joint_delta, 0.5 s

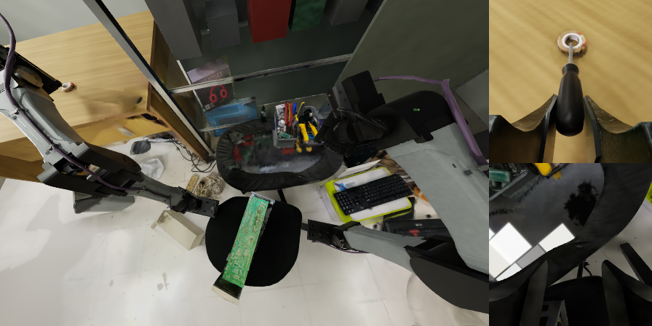R joints 33 86 94 -76 23 51, 279 -176 229, 50 -13 -86, -35 -93 -6, 51. L joints 58 101 116 -30 -1 0, 274 749 395, 51 83 -25, 85 -52 0, 24. Camera 18 10 657, 32 16 -93, 20 -98 -10

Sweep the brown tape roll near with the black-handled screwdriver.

R500500500500500500501 L494385452367498500476
